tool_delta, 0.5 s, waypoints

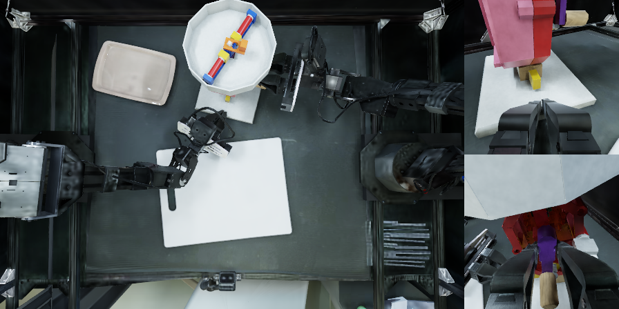R 53 543 207, -96 14 23, 26 18 95, 18. L -21 673 134, 51 37 78, 84 -2 -54, 0. Camera 701, 1 100 3, 100 -1 0

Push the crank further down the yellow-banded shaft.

R491474500506498499482 L504502494499502501500
